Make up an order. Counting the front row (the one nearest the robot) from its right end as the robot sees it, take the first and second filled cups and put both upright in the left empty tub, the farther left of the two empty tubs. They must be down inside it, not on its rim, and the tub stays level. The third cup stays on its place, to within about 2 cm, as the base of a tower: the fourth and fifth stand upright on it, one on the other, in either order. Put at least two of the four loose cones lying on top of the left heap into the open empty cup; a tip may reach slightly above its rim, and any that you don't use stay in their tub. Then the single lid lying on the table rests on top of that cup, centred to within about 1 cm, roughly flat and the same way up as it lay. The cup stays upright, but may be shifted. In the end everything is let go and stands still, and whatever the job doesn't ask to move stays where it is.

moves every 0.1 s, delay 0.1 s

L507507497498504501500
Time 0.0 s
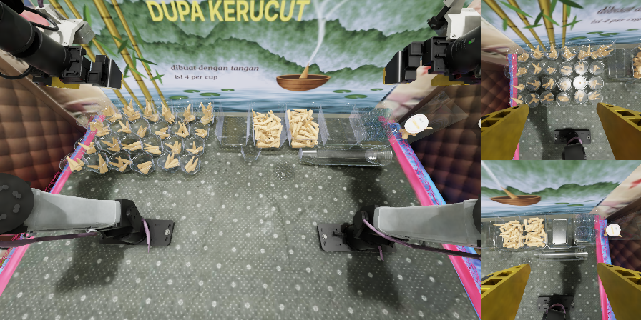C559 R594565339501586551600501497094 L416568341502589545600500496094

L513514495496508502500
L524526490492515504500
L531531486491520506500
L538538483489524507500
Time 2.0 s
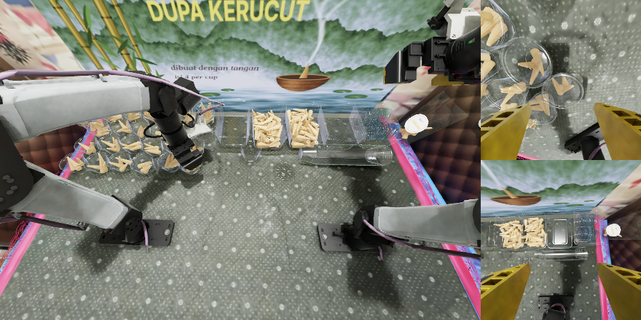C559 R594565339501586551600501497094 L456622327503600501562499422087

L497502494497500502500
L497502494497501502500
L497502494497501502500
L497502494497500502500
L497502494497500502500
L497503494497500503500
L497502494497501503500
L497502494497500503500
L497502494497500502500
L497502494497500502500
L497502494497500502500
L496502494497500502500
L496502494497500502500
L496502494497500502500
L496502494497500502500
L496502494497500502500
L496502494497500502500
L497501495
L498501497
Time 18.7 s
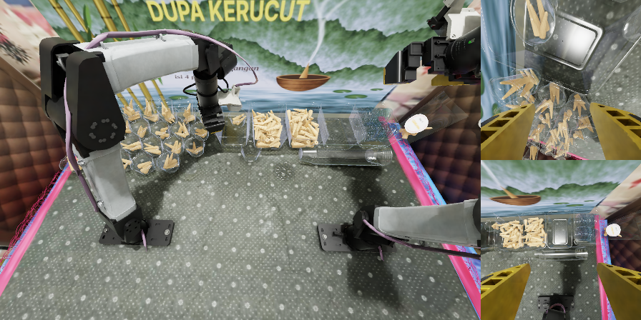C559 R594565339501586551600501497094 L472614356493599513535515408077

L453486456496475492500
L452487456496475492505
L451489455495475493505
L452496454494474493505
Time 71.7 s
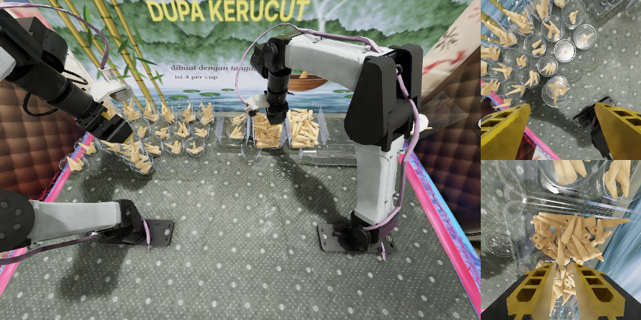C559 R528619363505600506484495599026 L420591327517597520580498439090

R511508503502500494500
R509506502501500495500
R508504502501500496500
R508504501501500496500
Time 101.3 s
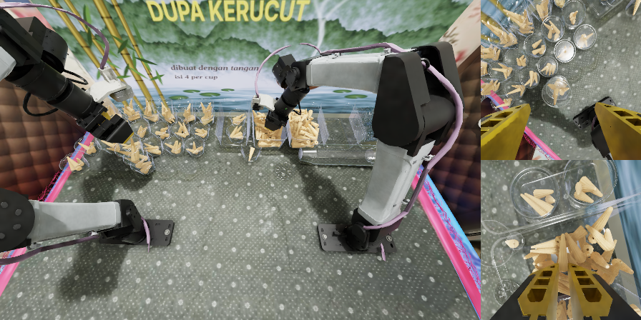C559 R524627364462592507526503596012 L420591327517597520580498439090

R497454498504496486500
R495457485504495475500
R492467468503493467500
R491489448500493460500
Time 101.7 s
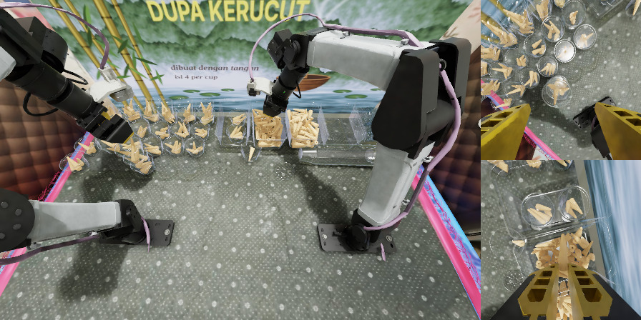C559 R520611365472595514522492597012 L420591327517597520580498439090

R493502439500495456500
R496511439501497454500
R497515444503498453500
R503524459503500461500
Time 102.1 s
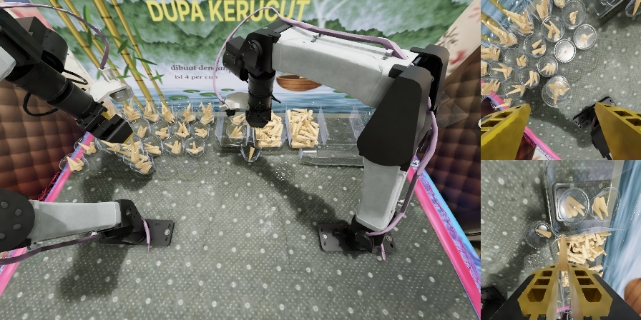C559 R512606348501599516508484598012 L420591327517597520580498439090

R508530472503502469500
R514528486503503480500
R515527496502504486500
R511521499501502490500
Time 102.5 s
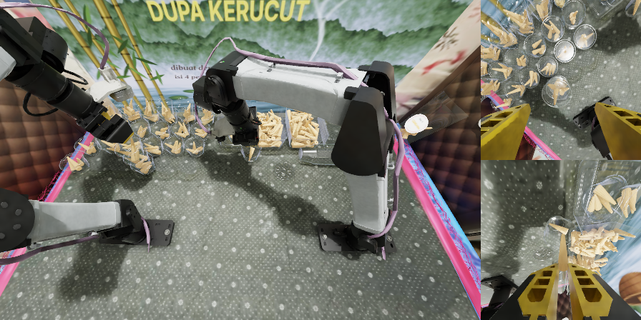C559 R510613336529594520500479598012 L420591327517597520580498439090

R505515501501501494500
R503513501501500495500
R503513500500500495500
R503512500500500495500
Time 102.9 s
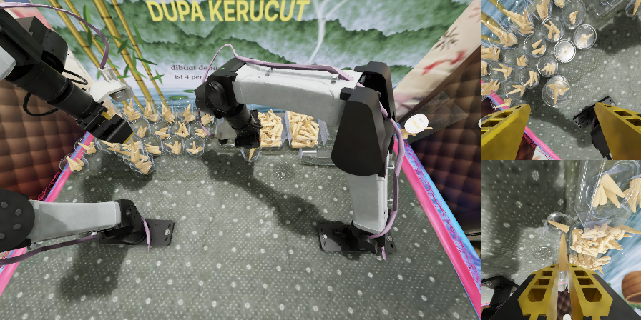C559 R511614337531593520501478598012 L420591327517597520580498439090

R503511500500500495500
R503510500500500495500
R504511500499500494500
R504510500499500494500
R503510499499500494500
R503510499499499494500
R503510499499499494500
R504510500499500494500
R504510499499500494500
R503510499499500494500
R503510499499499494500
R504510499499499494500
R504510500499499494500
R504510500499499494500
R504510499499499494500
R503511499499499494500
R503510499499499494500
R504511499499499494500
R504511499499499494500
R504511499499499494500
R504518500499499494500
R505524501499499494500
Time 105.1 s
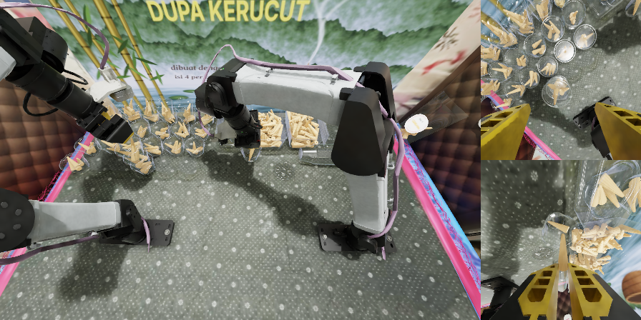C559 R511614337532593521502477597012 L420591327517597520580498439090

R505523501499500495500
R503523502499500496500
R501521502
R501522502
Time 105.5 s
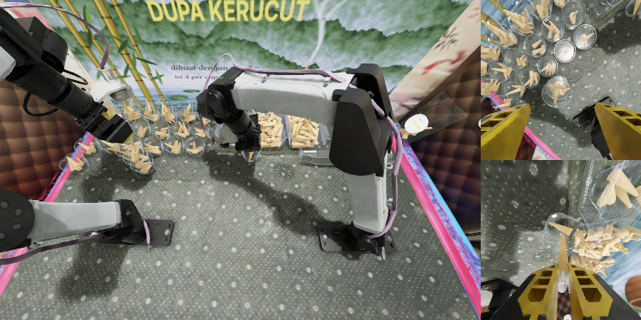C559 R512618336533592520501478598012 L420591327517597520580498439090

R502522502500499497500
R502519502500499497500
R503517502500499497500
R502516502500499497500
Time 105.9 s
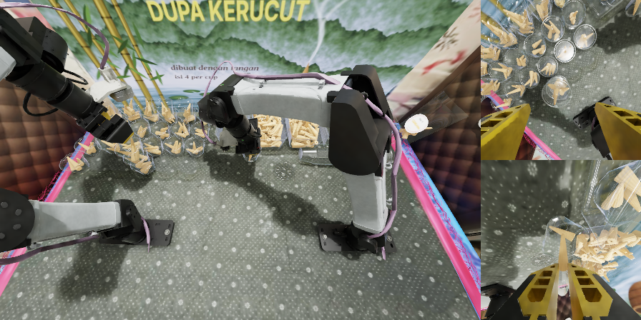C559 R512622337533592521501478597012 L420591327517597520580498439090

R503517502499500497500
R503516502499500497500
R504514501499499496500
R504513501499500496500
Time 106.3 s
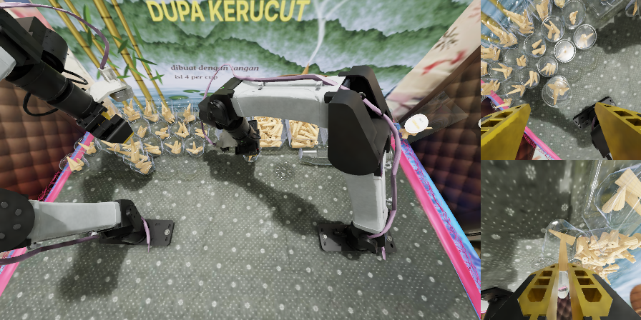C559 R511624337533592521501477597012 L420591327517597520580498439090

R505511500499500496500
R504510501499500496500
R505510500499499496500
R505510500499499496500
R505510500499500496500
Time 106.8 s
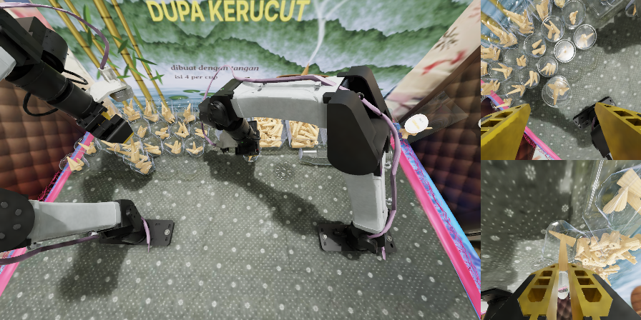C559 R512625337533592521501477597012 L420591327517597520580498439090

R504509501499500496500
R504508501499500496500
R504508501499499496500
R504508501499499496500
R504508501499500496500
R504508501499500496500
R504508501499500496500
R504508501499499497500
R504507501499499497500
R504506501499500497500
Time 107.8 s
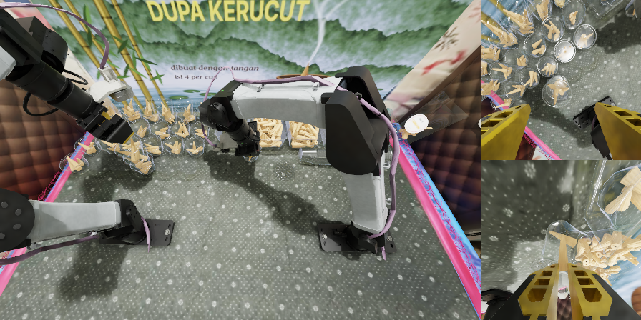C559 R512626337533592521501477597012 L420591327517597520580498439090

R504506500499500497500
R504506500499500497500
R504506500499500497500
R504506501499500497500
R504506501499500497500
R504505501
R503505500
R503504501
R503504500
R503504500499499497514
R503504501499499498510
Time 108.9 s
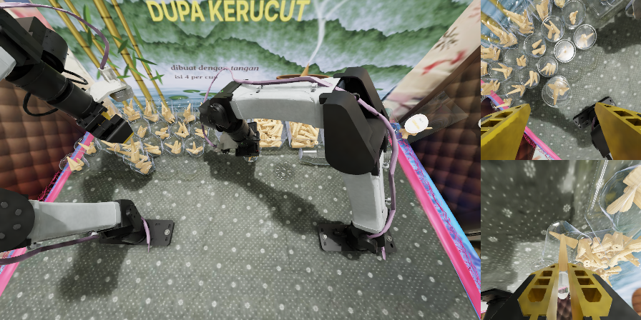C559 R512626337534592521501478597014 L420591327517597520580498439090

R503504501499499498505
R503504500
R503504500
R503504500
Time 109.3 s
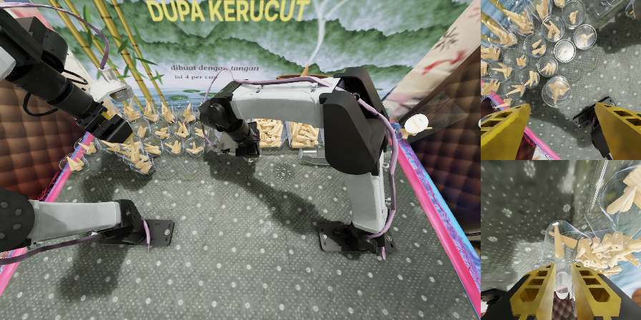C559 R512626337534592521501478597021 L420591327517597520580498439090

R503504500
R503494499
R503485497
R507470492496497502506
R510457488493494508506
R529457479488490515533
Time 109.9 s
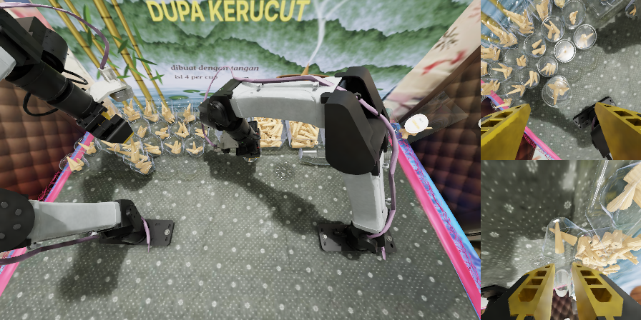C559 R513624336534592519499480598025 L420591327517597520580498439090

R547461472484487521530
R558476467481483524540
R552489469480481527532
R528512478485483523522
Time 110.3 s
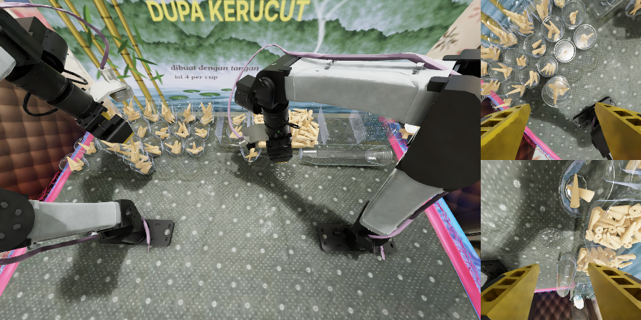C559 R532614329519598507494494600076 L420591327517597520580498439090

R508527485491486517506
R492530492496489512500
R486525497499492510500
R485511502501495509500
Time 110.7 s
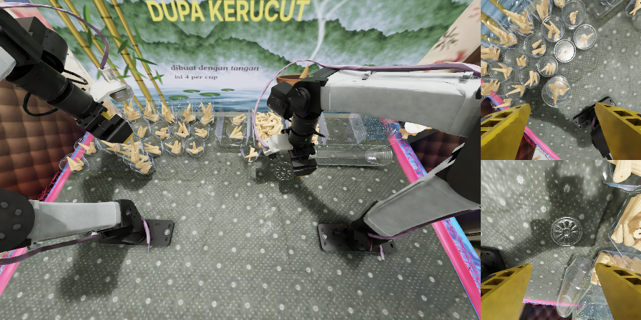C559 R540622324508600497484505599090 L420591327517597520580498439090

R486504503501497507500
R489500501500498506500
R491500498499499505500
R492500497499499504500
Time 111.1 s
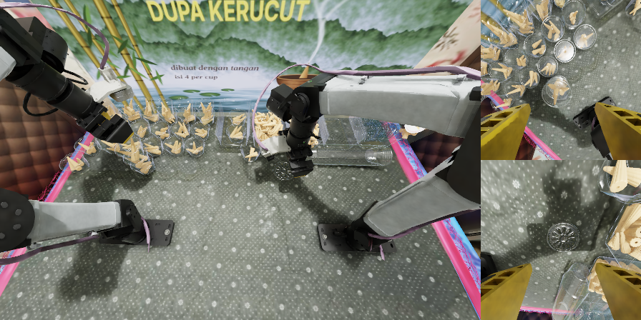C559 R539624325504600499482502598090 L420591327517597520580498439090

R493500497499499504500
R494500497499499504500
R494500496498499504500
R494500496498499503500
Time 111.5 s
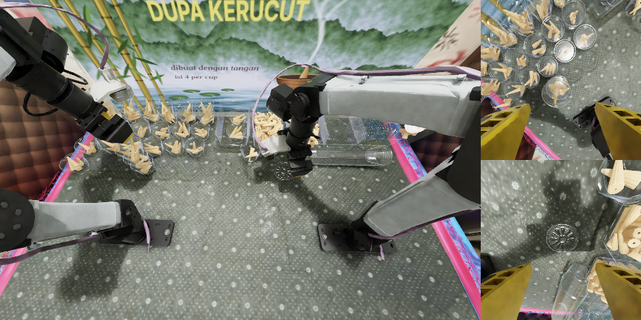C559 R538624325504600499482501598090 L420591327517597520580498439090

R494500496498499503500
R494500496498499503500
R494500496498499503500
R494500496498499503500
R495500496499499503500
R497500497
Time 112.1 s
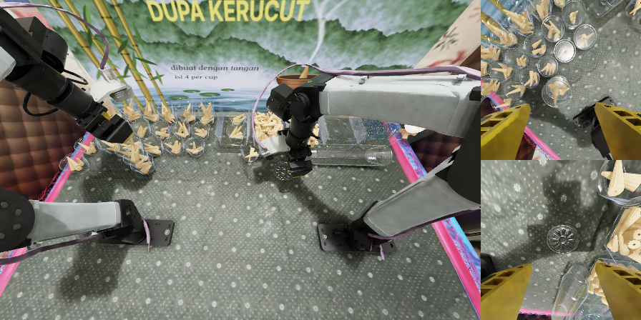C559 R538624325502600499482502598090 L420591327517597520580498439090

R498500499
hold
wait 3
R500509499
R500518500
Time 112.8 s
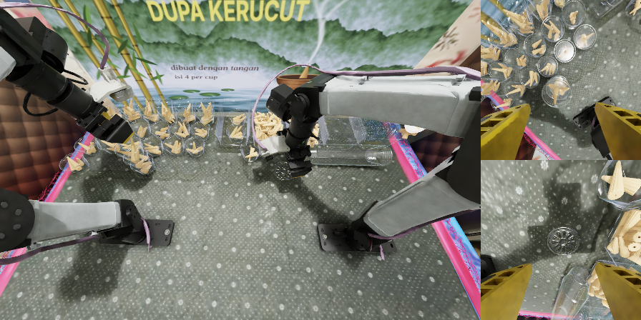C559 R537624325501600498481502598090 L420591327517597520580498439090

R500526501
R498528503
R497522504
R496519505
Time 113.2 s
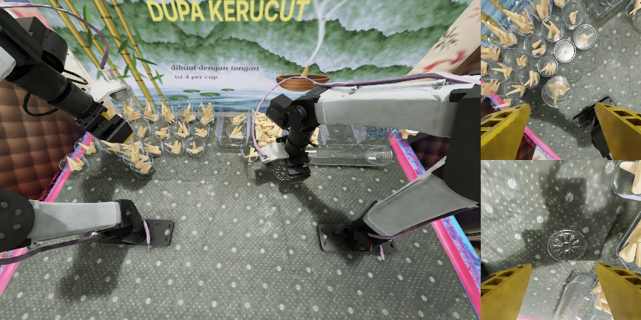C559 R538631323502600497481503598090 L420591327517597520580498439090

R496517506
R497518504
R499517502
R498513503
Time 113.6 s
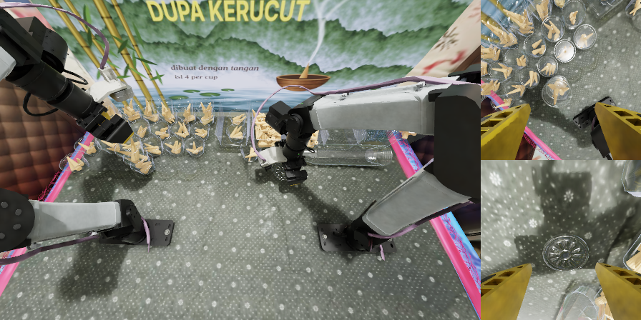C559 R538637324501600498481502598090 L420591327517597520580498439090

R498511503
R498511502
R499512501
R500512501
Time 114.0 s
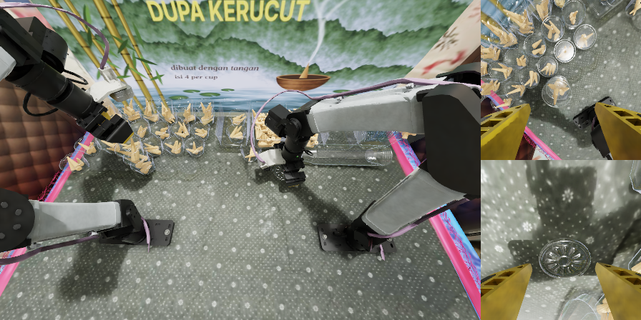C559 R537640324500600498481502598090 L420591327517597520580498439090

R500509501
R499506501
R499504501
R500504500
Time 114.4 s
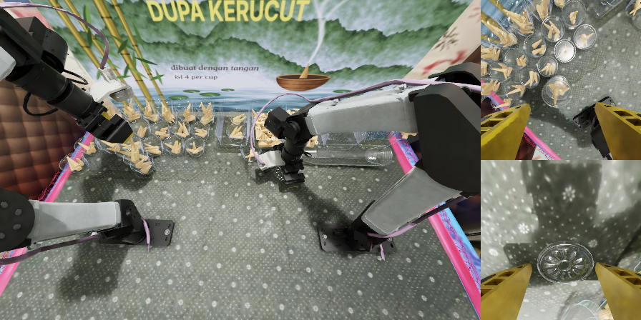C559 R537641324501600498480502598090 L420591327517597520580498439090

R500504500
R500504500
R500504500
R500504500
R500504500
R500504500499500499495
R500504500499500499495
R500504500499500499490
R500504500499500499490
R501504500499500499490
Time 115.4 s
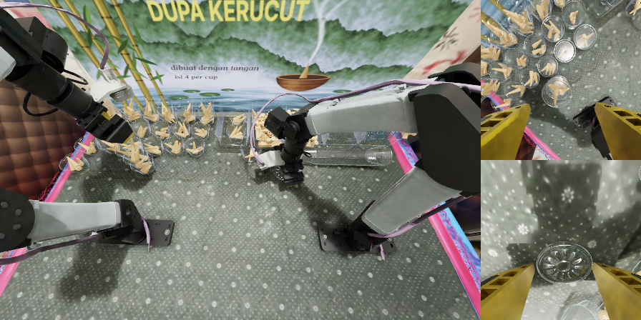C559 R537642325500600499480501598082 L420591327517597520580498439090

R501504500499500499492
R501504500499500499495
R501504500
R501504500
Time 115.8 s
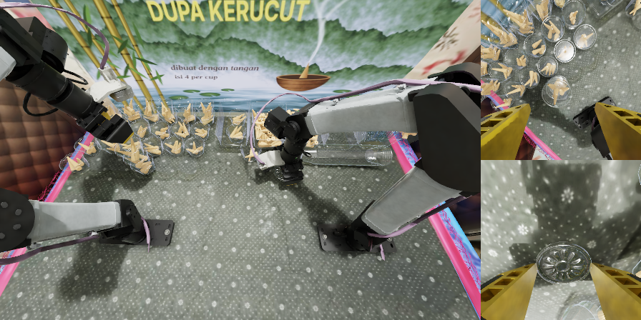C559 R537642325500600499480501598074 L420591327517597520580498439090

R501504500499500499506
R501494500
R501485500
R501472500499501499500
R500459501
R500453500501514500500
R502450498501526500500
